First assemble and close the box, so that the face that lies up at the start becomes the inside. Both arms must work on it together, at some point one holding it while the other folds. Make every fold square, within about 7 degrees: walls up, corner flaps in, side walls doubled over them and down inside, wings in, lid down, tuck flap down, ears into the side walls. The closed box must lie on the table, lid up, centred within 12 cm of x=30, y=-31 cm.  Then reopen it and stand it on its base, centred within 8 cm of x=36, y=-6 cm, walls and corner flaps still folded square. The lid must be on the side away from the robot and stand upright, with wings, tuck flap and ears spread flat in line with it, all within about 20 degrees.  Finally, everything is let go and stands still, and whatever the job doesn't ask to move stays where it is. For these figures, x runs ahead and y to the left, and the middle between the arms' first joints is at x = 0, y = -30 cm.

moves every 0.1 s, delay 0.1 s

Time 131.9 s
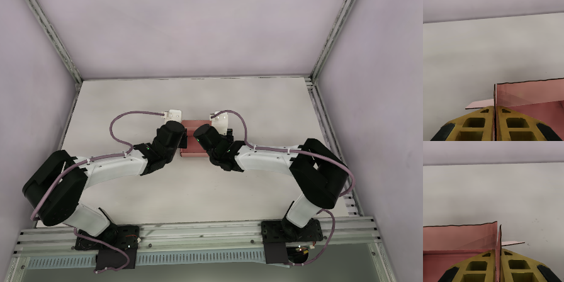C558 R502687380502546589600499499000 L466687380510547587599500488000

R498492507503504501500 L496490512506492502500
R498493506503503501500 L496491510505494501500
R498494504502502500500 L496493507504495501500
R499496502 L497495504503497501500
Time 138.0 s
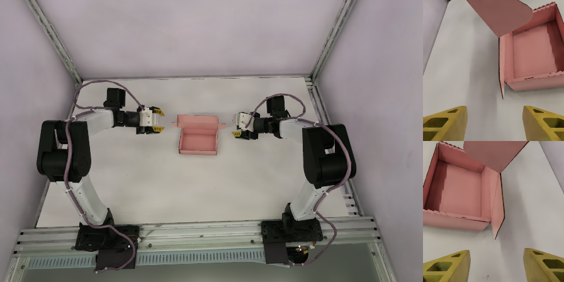C558 R516698387421552532507456590041 L451695389583549527501547412042

R496487497500494505500 L500499494495504497500
R496486498500495506500 L500499494495503496500
R497489497500496505500 L500500494495502497500
R497493496499497504500 L500500494496501498500
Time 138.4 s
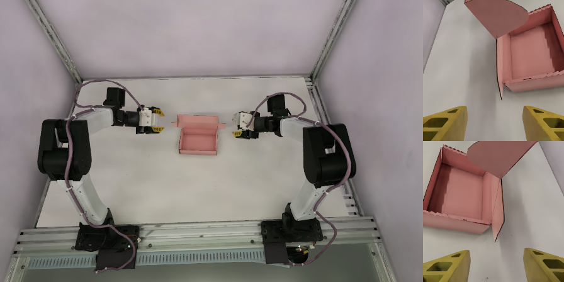C558 R516696386419550529505456590041 L450695389584548524499546411042

R498496497499498503500 L501501496497501499500
R498497499
R500498500
hold
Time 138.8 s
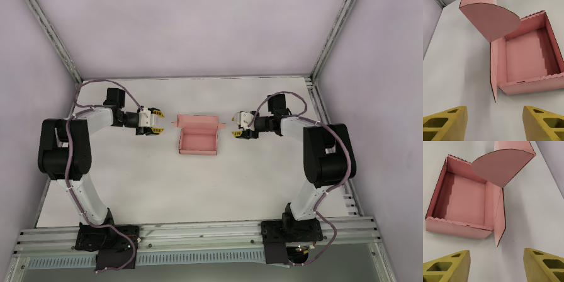C558 R515695385416548527504457590041 L451695388586547522499543410042

hold
hold
R494503506495500499500 L508503505496498500500
R488506511491499500500 L516506508491497500500
R481511511491499500500 L522509508491497500500
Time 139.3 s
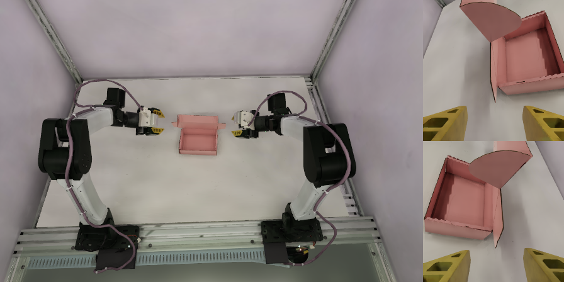C558 R515694387416548526504458591041 L451695388586547521500542409042

R479515504492500500500 L525511507494497500500
R481515497494500499500 L520510505498498501500
R484511501497501499500 L516509507500497502500
R488509506 L513511507500497503500
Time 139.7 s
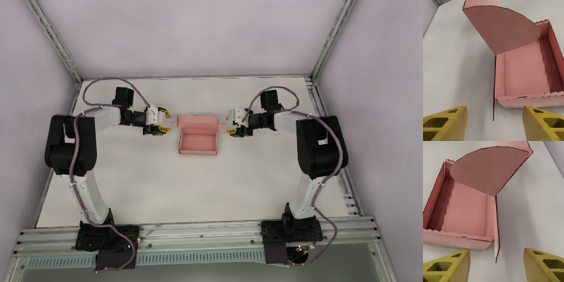C558 R510697388415549521502465593041 L457697389587546518501535406042

R489509507 L512512506500497503500
R489508508501502498500 L512512505501498503500
R491505507502502498500 L509509504501498503500
R491505508502503498500 L509509504501498503500
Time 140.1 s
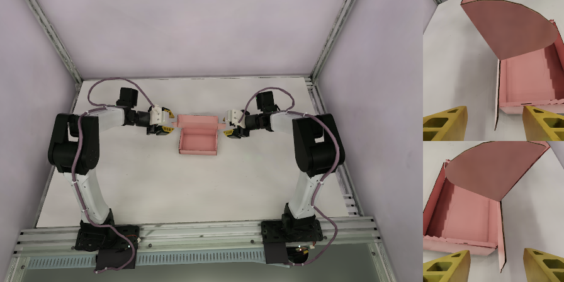C558 R507699388415550520502466594041 L460699390587547518501534406042

R491505508502503499500 L509509504501498503500
R490507508502502499500 L511510504501498503500
R492506507502502498500 L509509504502498502500
R494504506502502498500 L507507503502498502500
